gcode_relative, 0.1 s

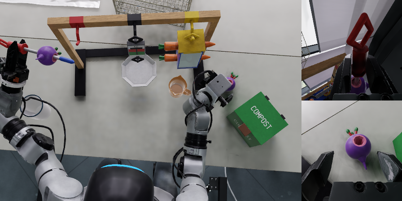R 384 -255 30, 59 -60 -54, -72 -70 0, 72. L 357 312 287, 73 -29 62, -57 24 79, 18. Camera 86 -43 927, 24 2 -97, 10 -100 0

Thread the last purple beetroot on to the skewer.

T1 G91 G1 X0.8 Y-1.5 Z-1.1 A0.0 B0.0 C0.0 S72.6
T2 G91 G1 X0.0 Y0.0 Z0.0 A0.0 B0.0 C0.0 S0.6
